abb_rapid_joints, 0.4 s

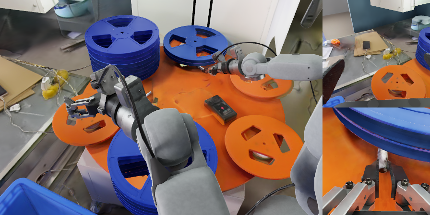R joints -61 53 16 75 48 -14 14, 573 -456 9, 77 -19 -60, -24 -97 0, 14. L joints 64 -48 -21 -130 -52 33 -28, 547 220 388, 95 -13 -27, -13 -99 1, 100. Camera 102 478 808, 43 -54 -72, -79 -62 -1
T_ROB_R: MoveAbsJ [-61.2,53.0,16.3,74.8,47.9,-13.7,14.2], vmax, fine, tool0;
T_ROB_R: g_MoveTo 13.8;
T_ROB_L: MoveAbsJ [64.2,-47.6,-21.1,-130.4,-52.1,32.6,-28.4], vmax, fine, tool0;
T_ROB_L: g_MoveTo 100.4;

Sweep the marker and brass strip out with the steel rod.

T_ROB_R: MoveAbsJ [-58.9,47.9,13.1,70.8,44.6,-13.4,-1.4], vmax, fine, tool0;
T_ROB_R: g_MoveTo 0.0;
